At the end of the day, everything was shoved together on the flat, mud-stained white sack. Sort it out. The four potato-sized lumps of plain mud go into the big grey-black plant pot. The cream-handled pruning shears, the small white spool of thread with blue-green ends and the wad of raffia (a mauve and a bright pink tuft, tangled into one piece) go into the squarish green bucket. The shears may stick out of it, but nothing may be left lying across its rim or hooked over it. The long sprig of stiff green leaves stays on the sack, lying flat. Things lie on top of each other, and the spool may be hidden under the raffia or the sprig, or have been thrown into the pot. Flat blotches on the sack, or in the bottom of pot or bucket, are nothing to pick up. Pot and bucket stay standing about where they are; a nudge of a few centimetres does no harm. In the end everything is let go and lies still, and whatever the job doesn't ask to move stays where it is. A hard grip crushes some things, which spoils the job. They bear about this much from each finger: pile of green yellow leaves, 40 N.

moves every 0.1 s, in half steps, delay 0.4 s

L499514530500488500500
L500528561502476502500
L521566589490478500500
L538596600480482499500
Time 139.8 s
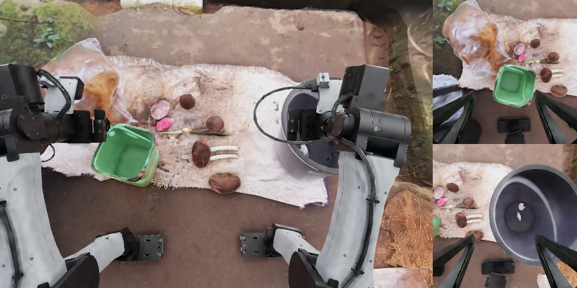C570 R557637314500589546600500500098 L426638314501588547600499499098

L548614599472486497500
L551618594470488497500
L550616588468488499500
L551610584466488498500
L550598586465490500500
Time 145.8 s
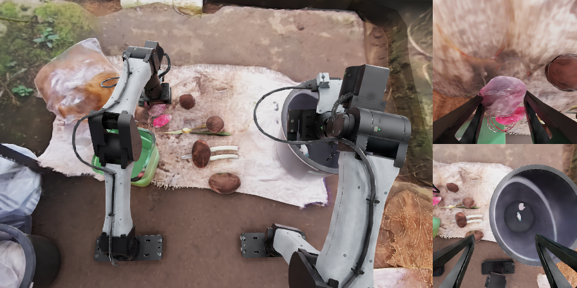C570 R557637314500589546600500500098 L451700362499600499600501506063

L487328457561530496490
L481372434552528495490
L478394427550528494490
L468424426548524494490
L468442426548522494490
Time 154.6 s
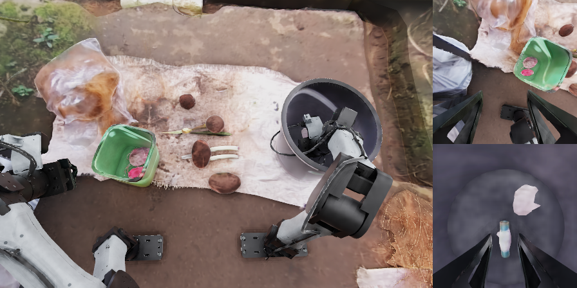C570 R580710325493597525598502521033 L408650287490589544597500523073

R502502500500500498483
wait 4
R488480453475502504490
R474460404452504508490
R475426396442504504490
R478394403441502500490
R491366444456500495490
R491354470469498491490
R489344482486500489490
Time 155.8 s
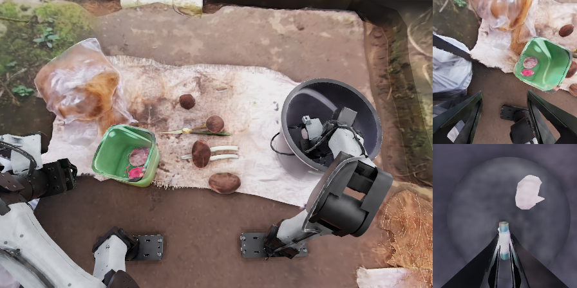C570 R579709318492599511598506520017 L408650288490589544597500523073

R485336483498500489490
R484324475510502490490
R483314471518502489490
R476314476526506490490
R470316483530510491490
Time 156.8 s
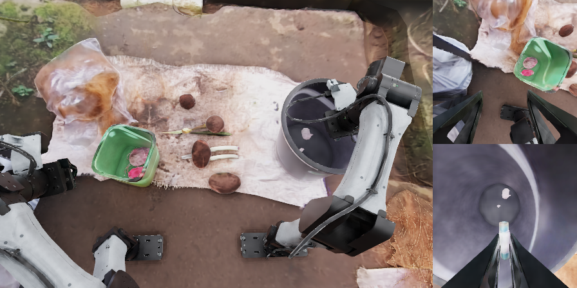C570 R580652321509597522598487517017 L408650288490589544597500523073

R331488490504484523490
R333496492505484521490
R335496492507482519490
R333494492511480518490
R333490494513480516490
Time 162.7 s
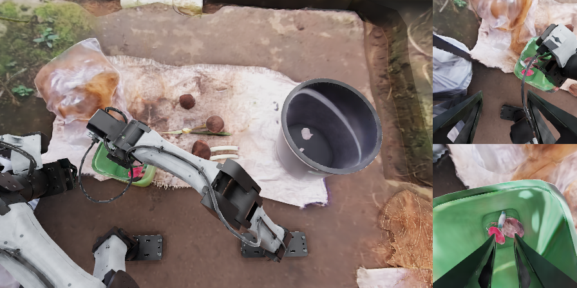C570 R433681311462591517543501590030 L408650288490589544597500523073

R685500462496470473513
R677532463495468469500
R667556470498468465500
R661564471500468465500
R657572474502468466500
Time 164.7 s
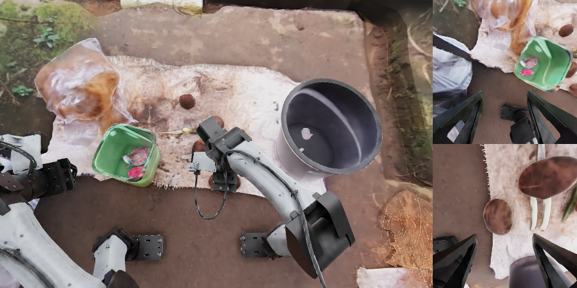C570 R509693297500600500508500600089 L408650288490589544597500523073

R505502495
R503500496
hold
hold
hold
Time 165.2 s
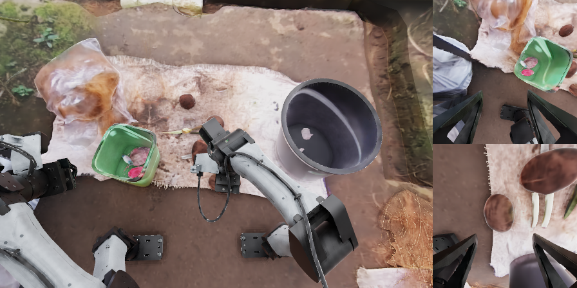C570 R511693296501600500507500600089 L408650288490589544597500523073

hold
R468520519511494508500
R437542538522488516500
R451576524516490511500
R473598506506492503500
R500594490495496495500
R509578483491498492500
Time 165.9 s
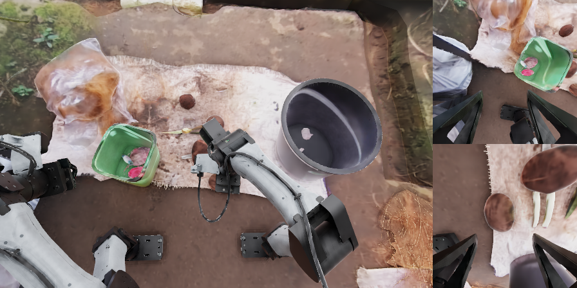C570 R510694297500600501507499600089 L408650288490589544597500523073

R499544496
R493524503
R489512506
R491510505
R493510503
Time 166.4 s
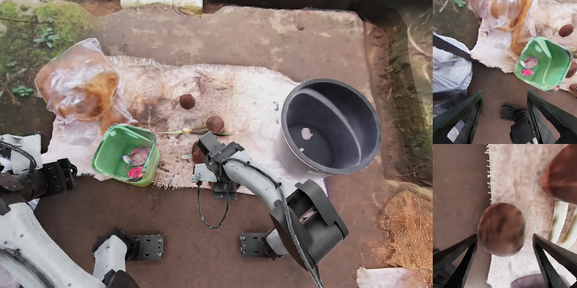C570 R510709294502600499503501600089 L408650288490589544597500523073

R493510503
R494510501498498500460
R496506499500498500460
R498502502500500500460
R497502504502500500460
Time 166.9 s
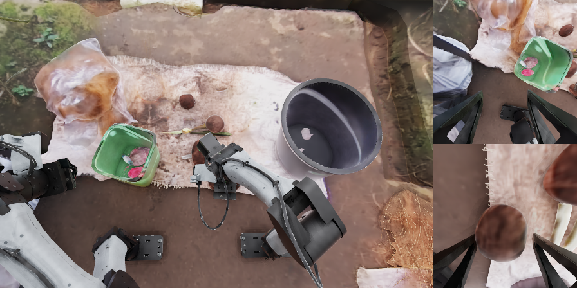C570 R509710294501600500503500600089 L408650288490589544597500523073

R497502504502500500460
R497502504502500500460
hold
hold
hold
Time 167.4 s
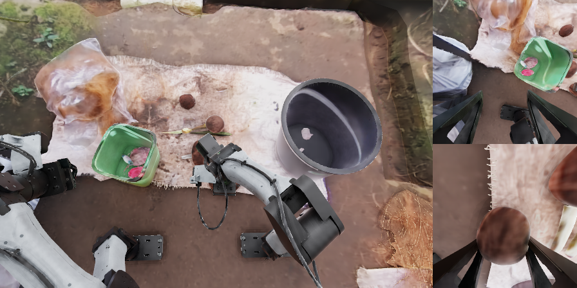C570 R509711294502600498503502600062 L408650288490589544597500523073

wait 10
R519470469485508493490
R539438436468516484490
R535390449475536494490
R526348468483554505490
R526322492497574518490
R538318502504590523490
R554330495504596523490
R561340488503598521490
R561342488509596520490
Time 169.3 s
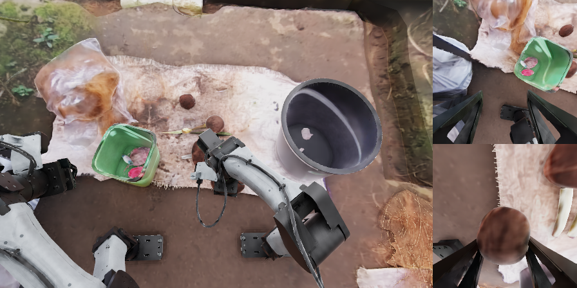C570 R511696293500600495522505598062 L408650288490589544597500523073

R560340494515594521490
R567346497519590519490
R575352503522586516490
R591366511524582512490
R602376519525580510490
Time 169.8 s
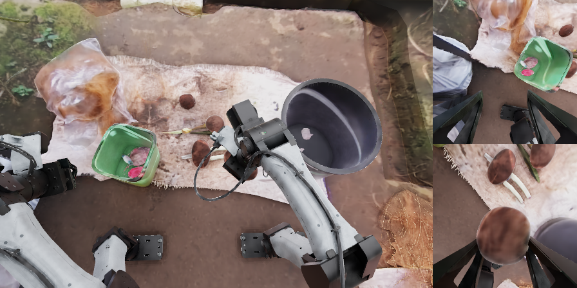C570 R520667300488599511572501569061 L408650288490589544597500523073

R625396531523580506490
R635412539522578504490
R650442548516576501490
R657460553512574498490
R650490550506566499490
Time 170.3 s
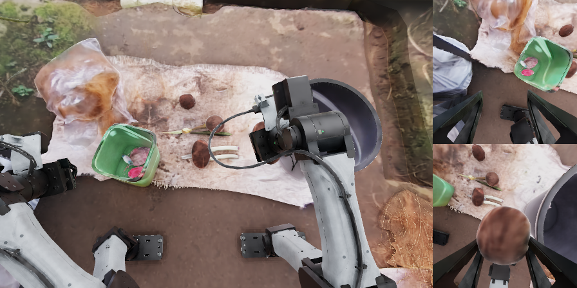C570 R537643308491594534597501523061 L408650288490589544597500523073

R639512552504558499490
R607542540498542500490
R580558530496530501490
R548578516491518505490
R530592505487512506490
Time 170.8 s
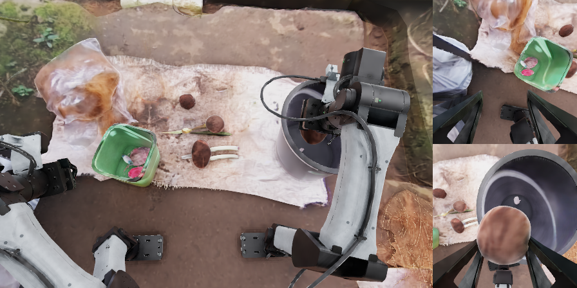C570 R565642319507594534598500479061 L408650288490589544597500523073

R515598507486506508490
R510600512488506510490
R501596529498502514490
R493594541507500519490
R482578556524500526490
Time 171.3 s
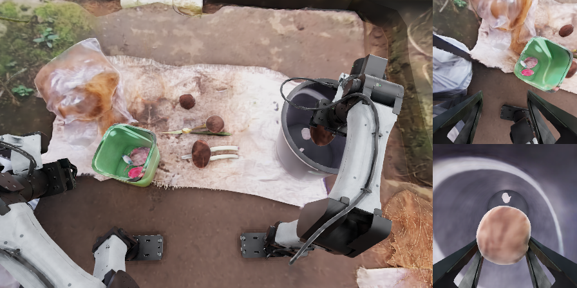C570 R577665324507598517593500464061 L408650288490589544597500523073

R476562567539500531490
R475548555543502532490
R475542540542504529490
R480540521531506523490
R484536509523506518490
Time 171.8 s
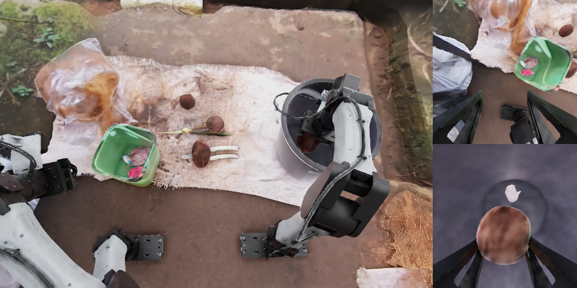C570 R574690328495599514593510464061 L408650288490589544597500523073

R486530500514506515490
R488530490506504515490
R491512494504504513490
R496496501505502509490
R494494501503502507519
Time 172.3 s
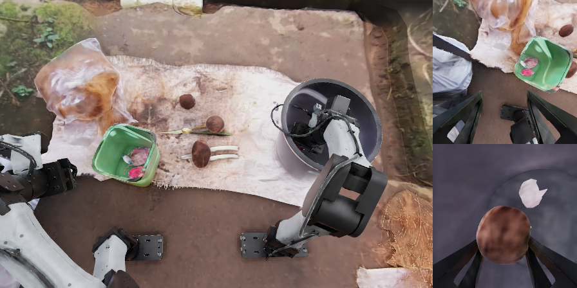C570 R570705328483596524590525464061 L408650288490589544597500523073

R494494501503502507519
R496494499503502507517
R495492495501502508500
R493494493499502506500
R495494491
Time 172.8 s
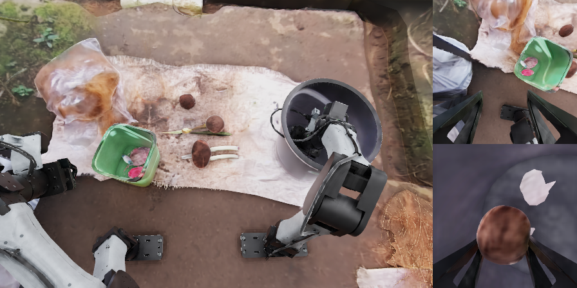C570 R569707328481595525589527463070 L408650288490589544597500523073

R497496491
R499494492
R499494494
R500494498
R500494500
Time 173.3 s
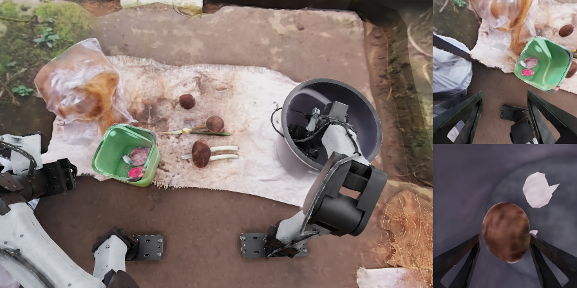C570 R569707328479594526588530463079 L408650288490589544597500523073

R502494502
R502494502
R502494502
hold
hold
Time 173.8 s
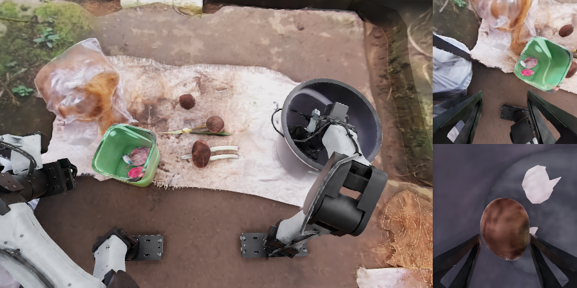C570 R568707327478594525587530462079 L408650288490589544597500523073

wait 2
R500482453476498496500
R500462407452498494500
R517432399443496480500
R537410413442494470500
R541396450457490466500
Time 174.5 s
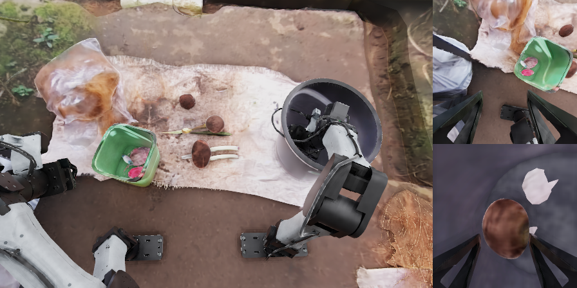C570 R568706327478594525587530462079 L408650288490589544597500523073

R535390471469490470500
R517376483488490476500
R508364487501492480500
R501352482513498482500
R499340484521502483500
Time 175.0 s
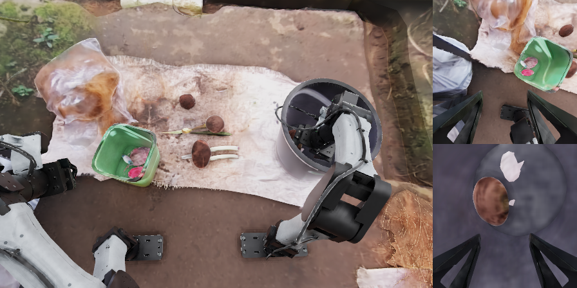C570 R574689318492600502590508458079 L408650288490589544597500523073

R486340489525506484500
R472346497528510489500
R439370510530506493511
R413386520531502497511
R381426518524496504507
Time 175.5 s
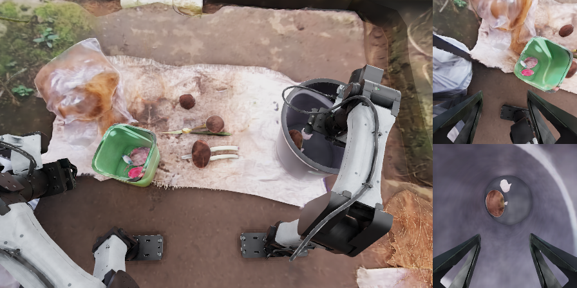C570 R575659318504599516591503459079 L408650288490589544597500523073

R366454514517492509500
R355486516509488510500
R354502524507486509500
R354528526503482509500
R357548529499480506500
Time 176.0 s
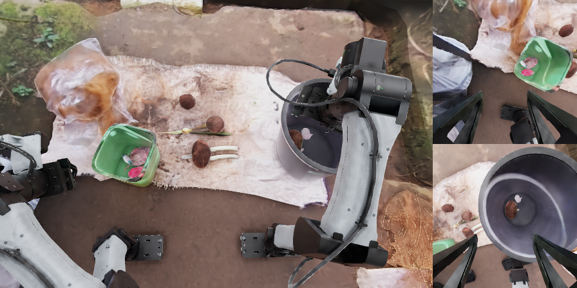C570 R559639321504594534593510464089 L408650288490589544597500523073

R367576528494480501500
R371590533490478498500
R385616531485480493500
R393630531481480491500
R403640522480482486500
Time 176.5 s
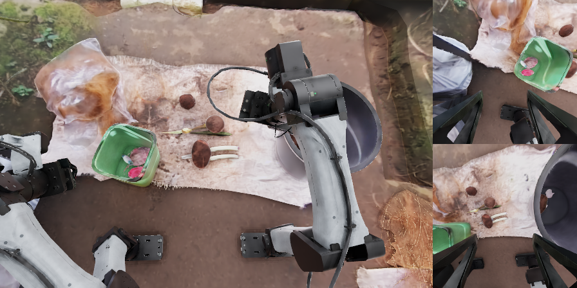C570 R527642320490594533597516482089 L408650288490589544597500523073

R408640519478482486500
R415640512478482484500
R422638507477484482500
R437616503480486484500
R451596502484488485500
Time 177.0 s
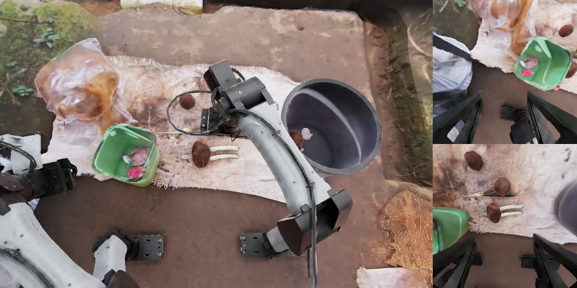C570 R503668320491599513600509499089 L408650288490589544597500523073

R470556507493494491500
R482528509
R488510512
R490508510
R492508511
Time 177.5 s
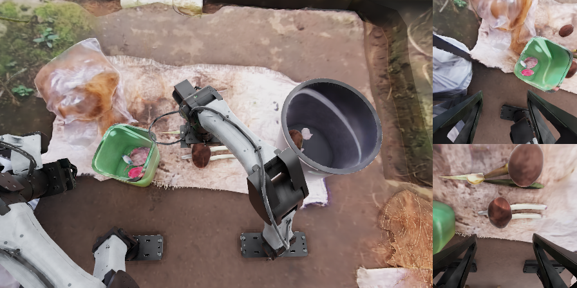C570 R492689319500600498600500508089 L408650288490589544597500523073

R492508511
R492508509
R497508508
R499506504
hold
hold
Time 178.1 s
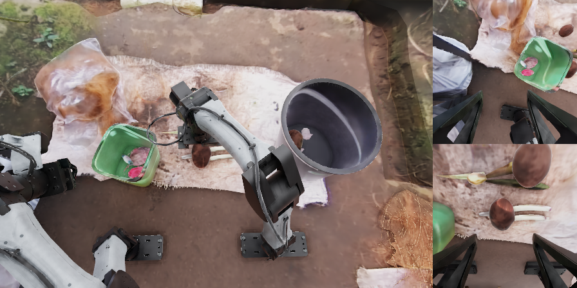C570 R491689320500600499600500508089 L408650288490589544597500523073

hold
hold
hold
R481526515507500507500
R460550532516500513500
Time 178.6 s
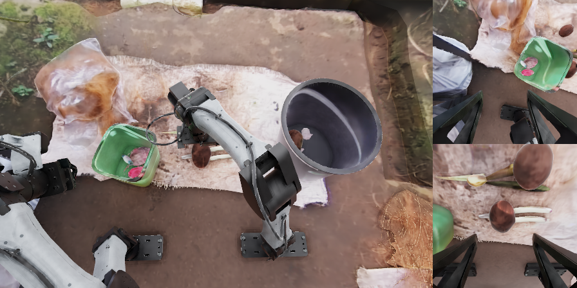C570 R491690321501600499600499508089 L408650288490589544597500523073

R473580516509500508500
R493600493498500500500
R507588485492500497500
R508566489
R506544491496500499500
R511536486494500497500
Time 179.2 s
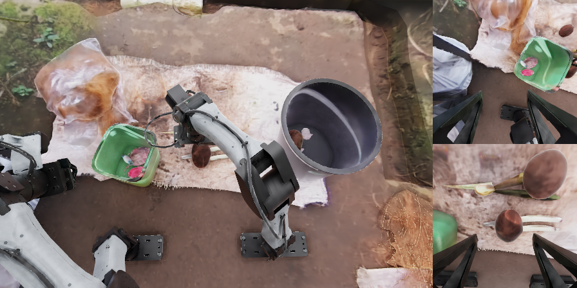C570 R487699323498600503600501508089 L408650288490589544597500523073

R511530486494500497500
R511524484494500497500
R510518488
R508514489
R508512487
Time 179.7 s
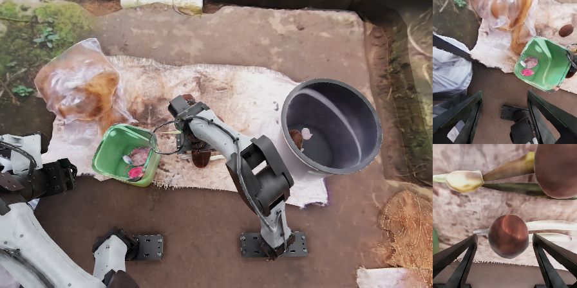C570 R488707321500600501600500508089 L408650288490589544597500523073

R508512487
R508510489494500497460
R505504493496500499460
R503502496498500500460
R501502494498500502460
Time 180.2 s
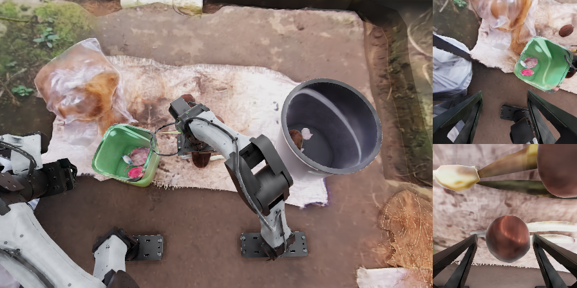C570 R488708321500600500600500508089 L408650288490589544597500523073

R501502494498500502460
R501502496498500502460
R501502496
R503502496
R501502496
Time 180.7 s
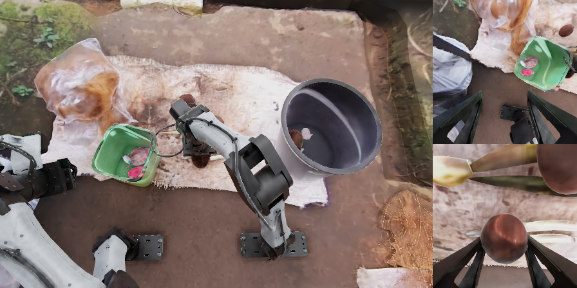C570 R489709320501600500600499508061 L408650288490589544597500523073

R501502496
R501502496
R503502496
R503500496
R503502496
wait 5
R518470477490500490490
R534438457480500484490
R540392468490504490490
R538348492504506501490
R549316508522512512490
R562296517533518518490
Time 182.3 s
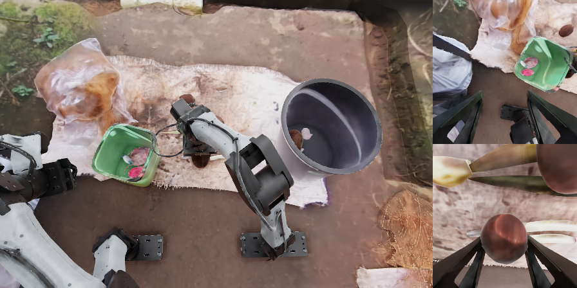C570 R490709318502600496600498508061 L408650288490589544597500523073

R582298510536520516490
R587310503532520514490
R586322505533518512490
R586326506535516510490
R594332508539512509490
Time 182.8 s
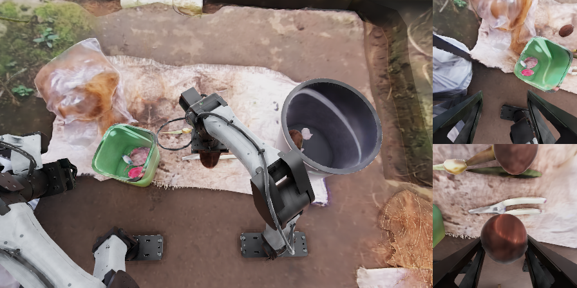C570 R501684315499600500600501500061 L408650288490589544597500523073

R602334509541510507490
R617348514542508501490
R628358522543506497490
R642382522542506489490
R653400522540506482490
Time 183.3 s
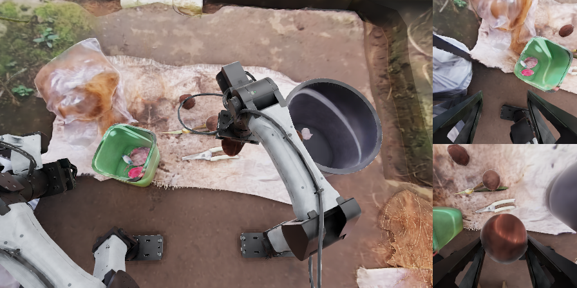C570 R518656316493599515599509487061 L408650288490589544597500523073

R659424519534508477490
R665434522533512475490
R658468523524516478490
R651494530518518479490
R616534532509514485490
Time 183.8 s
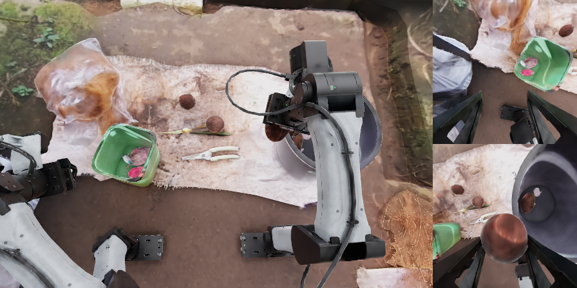C570 R548642320499596529597508476061 L408650288490589544597500523073

R590570531497510491490
R558590530493504495490
R539590531494500497490
R532590536497500493490
R534590540497500491490
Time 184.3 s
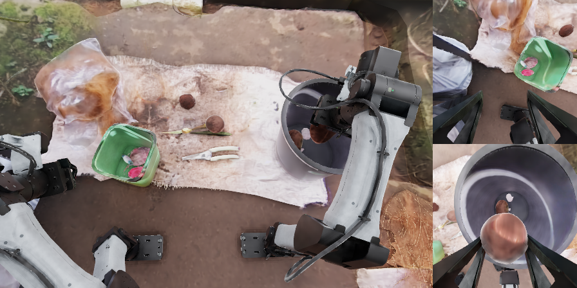C570 R572647319508596526592503462061 L408650288490589544597500523073

R549592545499502482490
R565594549500504474490
R582576553507502457490
R596560557516502444490
R589544548518500440490
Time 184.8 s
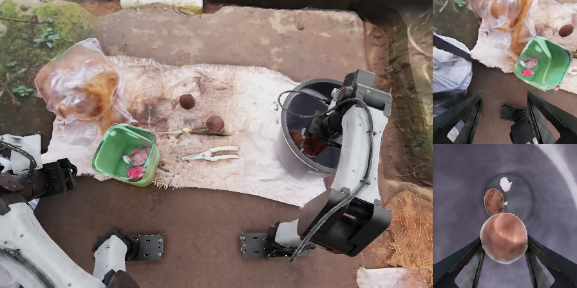C570 R576676319502600506592500461061 L408650288490589544597500523073

R580536540518498442490
R560536530516498454490
R544536528514496464490
R530534517508496475490
R523532510501498482490
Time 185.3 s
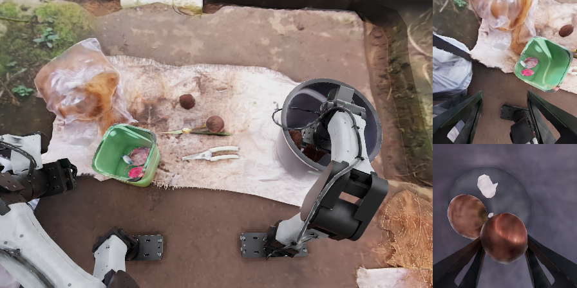C570 R585697319521598502590481461061 L408650288490589544597500523073

R523510518503498484490
R523498522505500485490
R523496522506500487519
R523496520506500487519
R523496520506500487518
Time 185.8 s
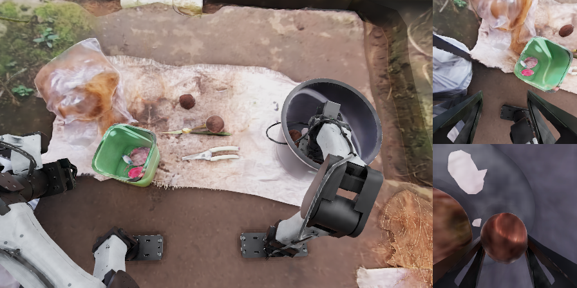C570 R586707316528596500590474464061 L408650288490589544597500523073

R521490520506500487500
R517490519506500491500
R514488515505500493500
R509490510
R505490509
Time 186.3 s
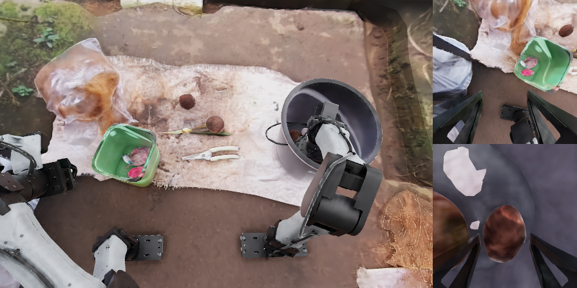C570 R588708317531595500589471464078 L408650288490589544597500523073

R503492507
R501492506
R501492506
R499494504
hold
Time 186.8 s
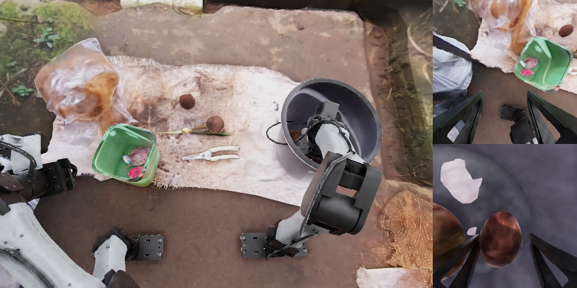C570 R589708318534594502588469464078 L408650288490589544597500523073

hold
hold
hold
hold
R460480461484502524500
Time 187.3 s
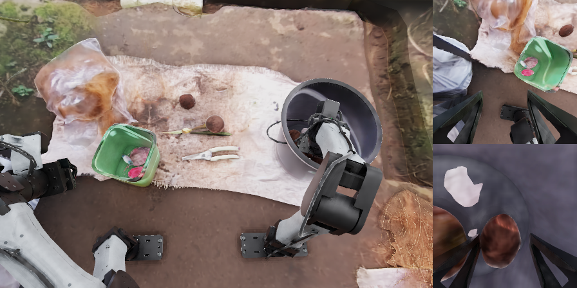C570 R589707319534594502588469463078 L408650288490589544597500523073

R422458424468504545500
R404426435472504560500
R400404455481508566500
R426388481495510552500
R451382492504510539500
R466366488512508522500
R479350482520508512500
R483340481526510502500
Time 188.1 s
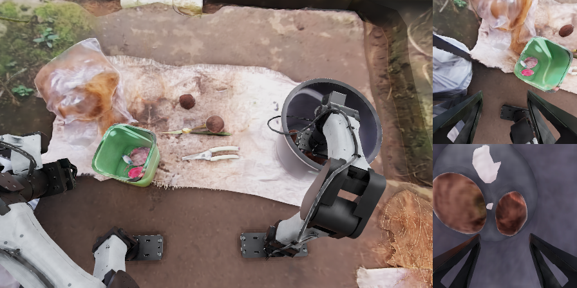C570 R579693316510599494593489465078 L408650288490589544597500523073

R485336483531512499500
R471344503535514498508
R458352523537514496508
R420382551536504502505
R390406573534494506500
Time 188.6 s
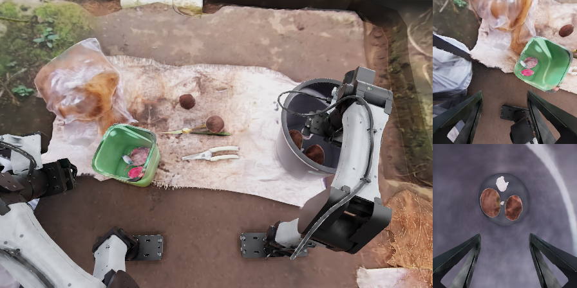C570 R577666318507599509593497462078 L408650288490589544597500523073

R368452585525486510500
R362486596516482513500
R361518602510480514500
R360526608512480512500
R362534608514478511500
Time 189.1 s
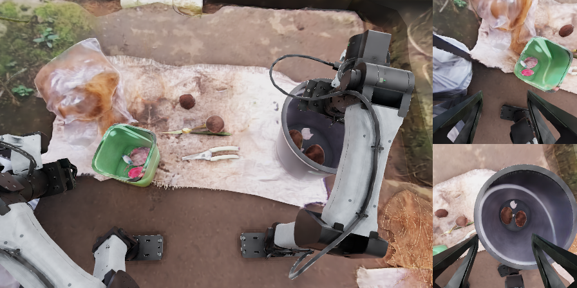C570 R560635328509591539594505467086 L408650288490589544597500523073

R360538608517476509500
R365554605515476507500
R367568601513476506500
R373586590510476504500
R379600581506476503500
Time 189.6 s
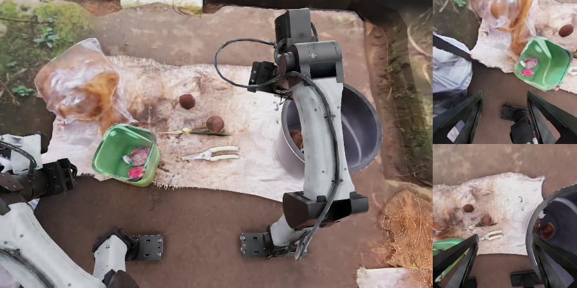C570 R531642345496591541599510487086 L408650288490589544597500523073

R384616572500476500500
R387626566496474499500
R390632561494472497500
R391628557492472497500
R391610559498474500500
